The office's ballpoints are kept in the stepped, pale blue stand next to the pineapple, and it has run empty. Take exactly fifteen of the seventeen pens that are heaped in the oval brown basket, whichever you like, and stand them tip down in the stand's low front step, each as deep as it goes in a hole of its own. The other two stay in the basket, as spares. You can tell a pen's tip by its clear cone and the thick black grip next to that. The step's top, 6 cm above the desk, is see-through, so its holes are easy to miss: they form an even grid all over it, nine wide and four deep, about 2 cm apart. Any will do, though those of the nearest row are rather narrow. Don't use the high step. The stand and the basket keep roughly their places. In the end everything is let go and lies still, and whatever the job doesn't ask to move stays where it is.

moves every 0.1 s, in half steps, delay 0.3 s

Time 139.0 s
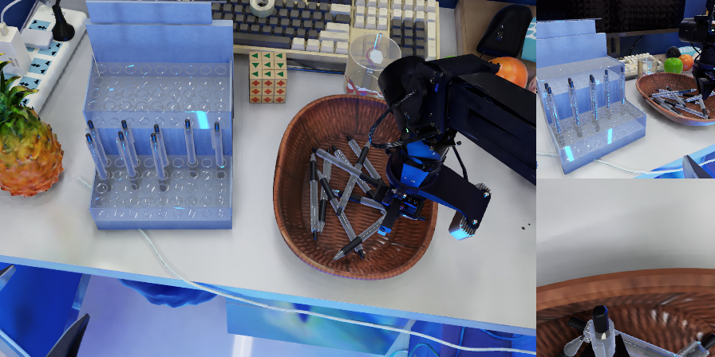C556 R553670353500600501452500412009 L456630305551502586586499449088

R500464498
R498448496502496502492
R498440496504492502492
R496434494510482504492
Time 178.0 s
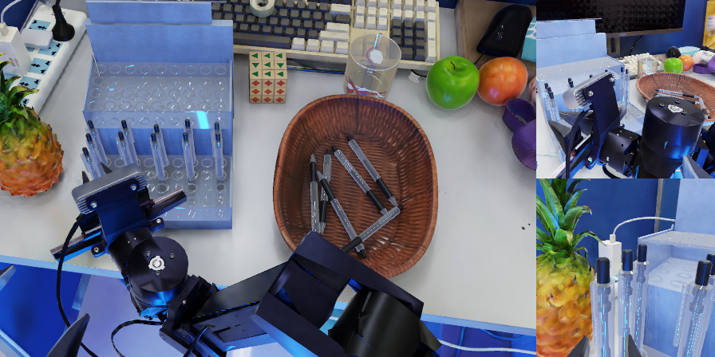C556 R454652355447492585585499553021 L456630305551502586586499449088

R557484475477506487500
R569498481475508483500
R569504487475508485500
R572504496477506485500
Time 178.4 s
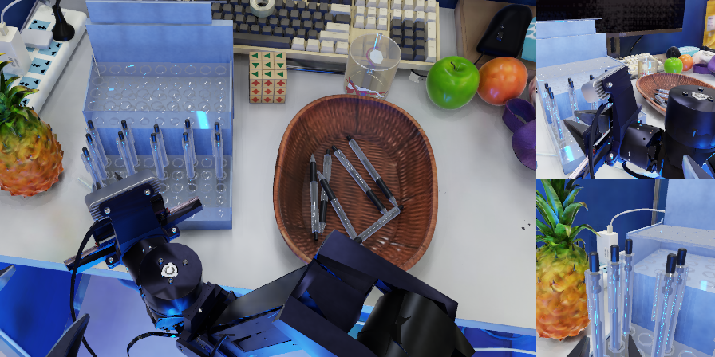C556 R463649349448505585585499552021 L456630305551502586586499449088

R576506500477506485500
R578506502475504485500
R552508501483502489500
R552510503483502489500
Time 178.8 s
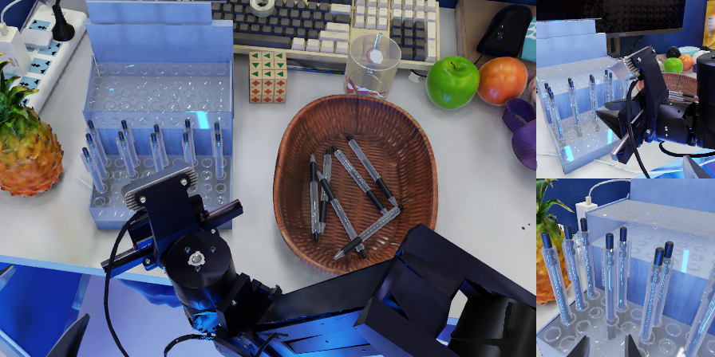C556 R478648348453522585587498549021 L456630305551502586586499449088

R562512505479502485500
R576506510477504485500
R554508507483504489500
R552514505481502487500
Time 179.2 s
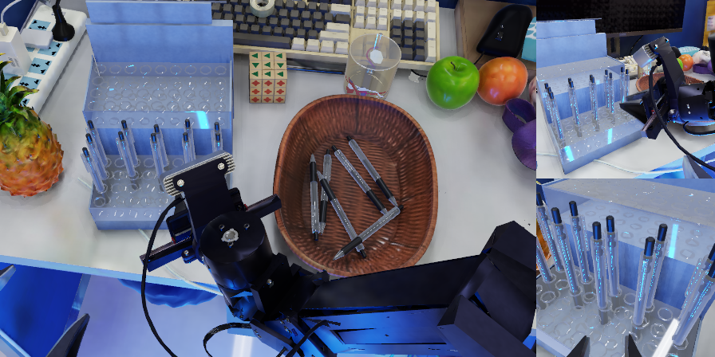C556 R487649349455533583587498548021 L456630305551502586586499449088

R562514509479500485500
R577512516477504485500
R554512509483502487500
R548512508483500487500
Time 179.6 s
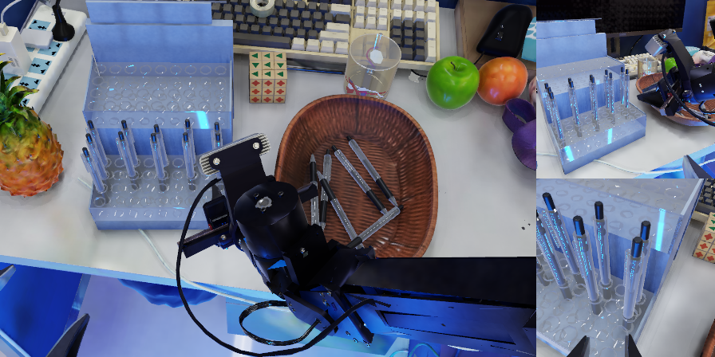C556 R501649352461548579589498546021 L456630305551502586586499449088

R557508515481500485500
R575508522477502483500
R552508511483500487500
R548512508481500487500
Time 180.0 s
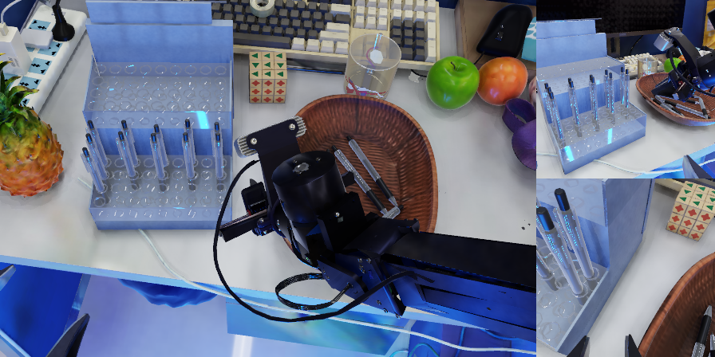C556 R510651355465558573589497545021 L456630305551502586586499449088

R555512515477500485500
R565512521477502483500
R567522519469502478500
R565526517463500476500
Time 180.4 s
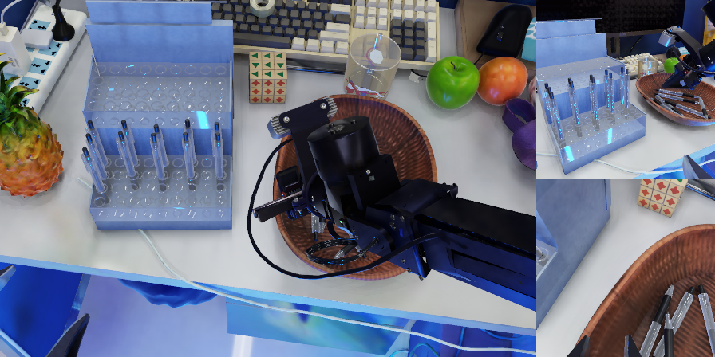C556 R523651360473570565590496542021 L456630305551502586586499449088

R544518506475500483500
R540520502473500483500
R542518510467500478500
R549520515461502476500
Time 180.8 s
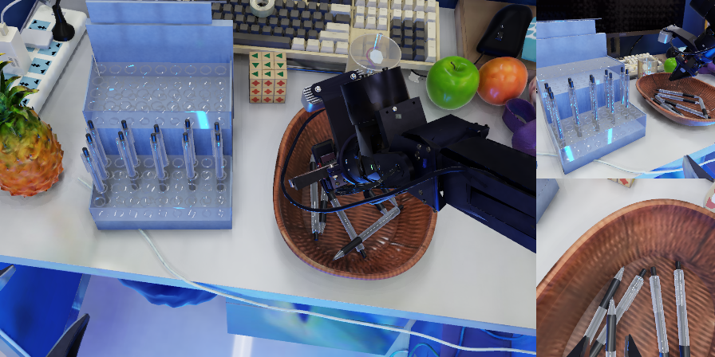C556 R533653364481582554591494541021 L456630305551502586586499449088

R548522506459504474500
R530518494471502481500
R527516489471500481500
R526510497469500480500
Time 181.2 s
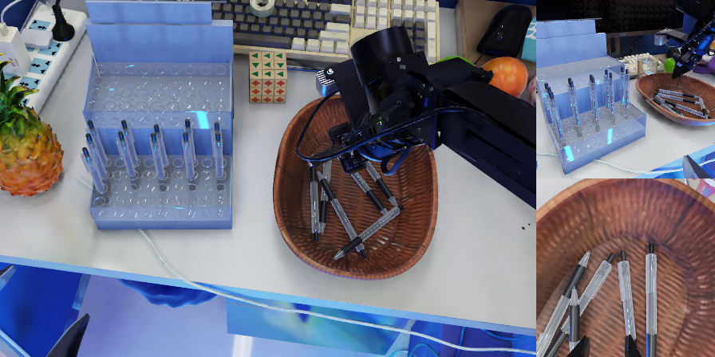C556 R540655369492593537591492540021 L456630305551502586586499449088

R526512497473502483500
R527512489473502483500
R524508493473502481500
R522510491471502481500
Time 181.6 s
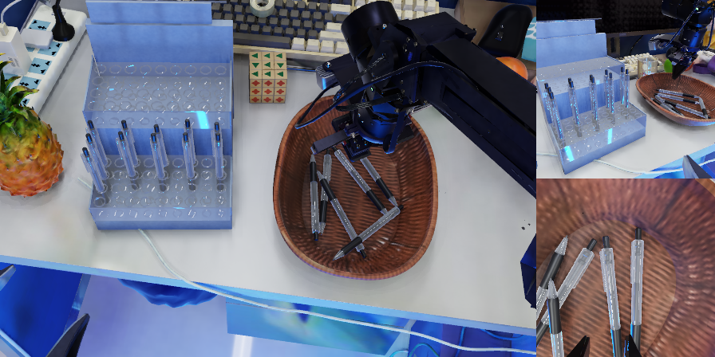C556 R542657370501597522591490541021 L456630305551502586586499449088

R519508485479500485500
R519508485483500489500
R518504495486500491500
R518506495488500491500
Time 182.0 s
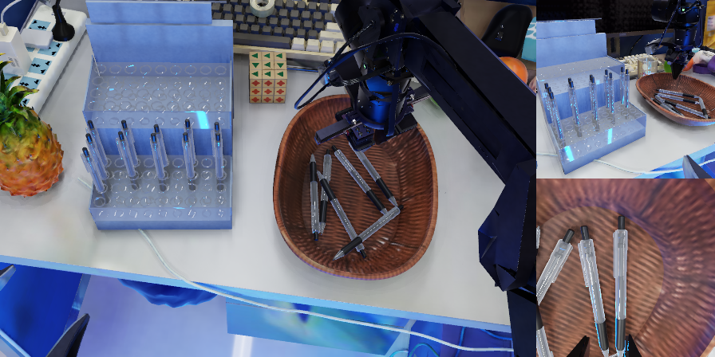C556 R545658371509599509590488541021 L456630305551502586586499449088

R515504489490500492500
R511500489494498494500
R508502490494498496500
R506502490494498496500
